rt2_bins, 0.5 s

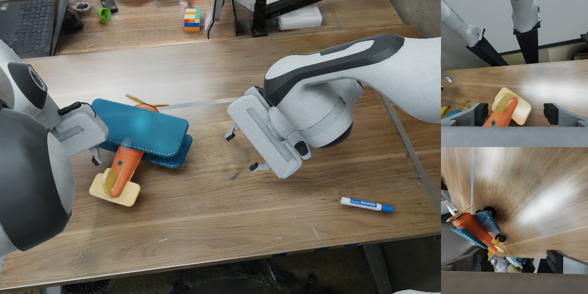R 488 -62 144, -6 73 -68, -67 -53 -52, 77. L 474 291 178, -38 -36 -85, -11 93 -34, 78. Camera 5 57 882, 56 -8 -82, -14 -99 0

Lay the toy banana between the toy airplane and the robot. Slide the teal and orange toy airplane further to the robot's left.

0 154 91 124 92 118 155 0 128 115 132 147 98 97 0
